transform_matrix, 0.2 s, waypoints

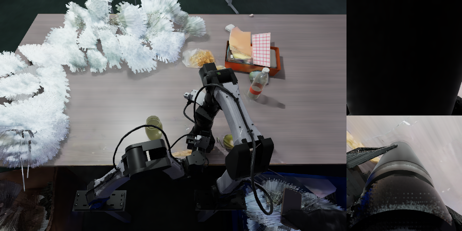R 273 -188 211, 8 2 -100, 80 -59 6, 68. L 275 -185 97, 98 -21 0, -21 -98 -1, 74. Camera -171 -45 912, 54 -1 -84, -1 -100 1
right matrix: 0.588 0.805 0.083 0.273 0.807 -0.591 0.018 -0.188 0.064 0.056 -0.996 0.211; gripper: 0.068
left matrix: 0.002 -0.214 0.977 0.275 -0.013 -0.977 -0.213 -0.185 1.000 -0.012 -0.005 0.097; gripper: 0.074

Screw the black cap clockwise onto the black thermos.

right matrix: 0.930 0.360 0.070 0.280 0.359 -0.933 0.018 -0.187 0.072 0.008 -0.997 0.204; gripper: 0.063
left matrix: 0.003 -0.213 0.977 0.275 -0.021 -0.977 -0.213 -0.185 1.000 -0.019 -0.008 0.097; gripper: 0.033
